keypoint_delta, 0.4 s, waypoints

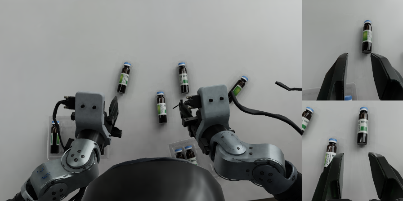R 80 671 111, -30 70 64, 95 25 17, 29. L -90 670 121, 17 61 77, 99 -10 -14, 28. Camera 723, 0 98 18, 100 0 0

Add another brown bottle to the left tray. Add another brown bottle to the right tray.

R466509559548516514561493506 L533503558501515487493506495
